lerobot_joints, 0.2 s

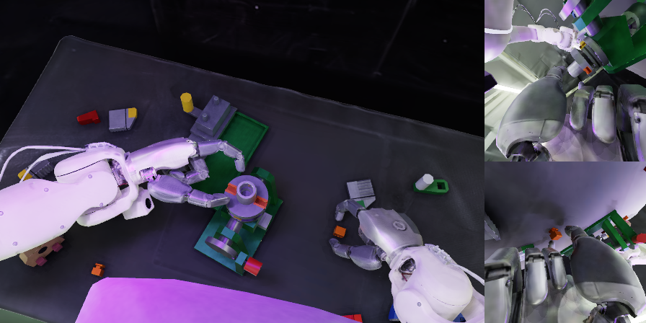R joints 45 -59 16 99 -101 -4 -15, 415 -132 19, 5 50 -86, -99 11 0, 38, tips -47 -70 201, -43 -115 201, -21 -75 99, -2 -79 92, 15 -87 82. L joints 47 -58 19 95 -67 -2 29, 401 76 185, -19 -95 -27, 98 -20 0, 45, tips -51 70 199, -49 125 200, -20 75 102, 0 77 96, 19 83 84. Camera 187 3 796, 38 9 -92, 24 -97 0
{"right_j1.pos": 45.0, "right_j2.pos": -58.7, "right_j3.pos": 15.6, "right_j4.pos": 99.3, "right_j5.pos": -101.1, "right_j6.pos": -4.3, "right_j7.pos": -15.1, "right_grip.pos": 40, "right_thumb_x.pos": -46.9, "right_thumb_y.pos": -69.7, "right_thumb_z.pos": 200.6, "right_index_x.pos": -43.1, "right_index_y.pos": -114.6, "right_index_z.pos": 200.5, "right_middle_x.pos": -21.0, "right_middle_y.pos": -75.3, "right_middle_z.pos": 98.9, "right_ring_x.pos": -2.2, "right_ring_y.pos": -78.8, "right_ring_z.pos": 92.5, "right_little_x.pos": 14.8, "right_little_y.pos": -87.0, "right_little_z.pos": 81.6, "left_j1.pos": 46.8, "left_j2.pos": -57.8, "left_j3.pos": 19.0, "left_j4.pos": 94.5, "left_j5.pos": -66.8, "left_j6.pos": -2.4, "left_j7.pos": 28.6, "left_grip.pos": 47, "left_thumb_x.pos": -50.6, "left_thumb_y.pos": 70.5, "left_thumb_z.pos": 199.4, "left_index_x.pos": -48.8, "left_index_y.pos": 125.3, "left_index_z.pos": 200.3, "left_middle_x.pos": -19.7, "left_middle_y.pos": 74.7, "left_middle_z.pos": 102.0, "left_ring_x.pos": 0.4, "left_ring_y.pos": 76.6, "left_ring_z.pos": 95.6, "left_little_x.pos": 18.7, "left_little_y.pos": 83.1, "left_little_z.pos": 84.4}

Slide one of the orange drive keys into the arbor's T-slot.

{"right_j1.pos": 45.1, "right_j2.pos": -58.6, "right_j3.pos": 15.7, "right_j4.pos": 99.1, "right_j5.pos": -101.1, "right_j6.pos": -4.2, "right_j7.pos": -15.0, "right_grip.pos": 0, "right_thumb_x.pos": -40.2, "right_thumb_y.pos": -83.6, "right_thumb_z.pos": 194.8, "right_index_x.pos": -38.0, "right_index_y.pos": -102.3, "right_index_z.pos": 195.7, "right_middle_x.pos": -21.0, "right_middle_y.pos": -75.3, "right_middle_z.pos": 98.9, "right_ring_x.pos": -2.2, "right_ring_y.pos": -78.8, "right_ring_z.pos": 92.5, "right_little_x.pos": 14.7, "right_little_y.pos": -87.1, "right_little_z.pos": 81.6, "left_j1.pos": 46.8, "left_j2.pos": -57.8, "left_j3.pos": 19.0, "left_j4.pos": 94.5, "left_j5.pos": -66.8, "left_j6.pos": -2.4, "left_j7.pos": 28.6, "left_grip.pos": 49, "left_thumb_x.pos": -50.5, "left_thumb_y.pos": 70.7, "left_thumb_z.pos": 199.4, "left_index_x.pos": -48.7, "left_index_y.pos": 125.0, "left_index_z.pos": 200.3, "left_middle_x.pos": -19.8, "left_middle_y.pos": 74.8, "left_middle_z.pos": 101.9, "left_ring_x.pos": 0.3, "left_ring_y.pos": 76.7, "left_ring_z.pos": 95.5, "left_little_x.pos": 18.7, "left_little_y.pos": 83.1, "left_little_z.pos": 84.4}
